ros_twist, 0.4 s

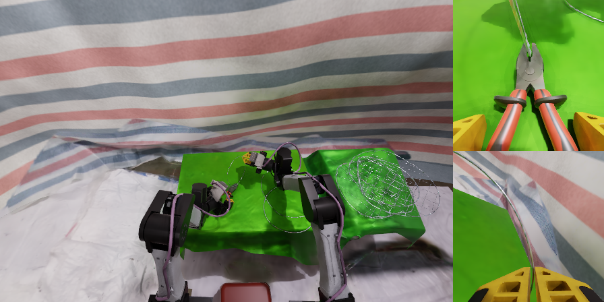R 555 11 97, 40 92 -5, 73 -29 62, 3. L 408 103 -2, 66 -56 -50, -65 -76 0, 69. Camera -54 67 790, 68 3 -73, 4 -100 -1

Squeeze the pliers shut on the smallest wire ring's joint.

right_twist: {linear: {x: -0.003, y: 0.003, z: -0.001}, angular: {x: 0.01, y: 0.00, z: 0.00}}
right_gripper: {position: 0.000}
left_twist: {linear: {x: -0.002, y: 0.000, z: -0.002}, angular: {x: 0.00, y: 0.01, z: 0.00}}
left_gripper: {position: 0.094}
